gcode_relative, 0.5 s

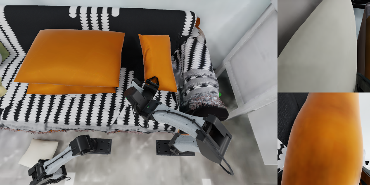R 297 -94 208, 90 -37 -22, 16 -19 97, 73. L -85 667 -342, 50 80 -32, 17 27 95, 74. Camera -93 -15 849, 46 -1 -89, 2 -100 2

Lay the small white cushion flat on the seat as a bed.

T1 G91 G1 X18.4 Y-23.1 Z49.8 A0.1 B-1.7 C-10.2 S33.8
T2 G91 G1 X0.7 Y0.1 Z2.5 A0.0 B0.0 C0.0 S33.3
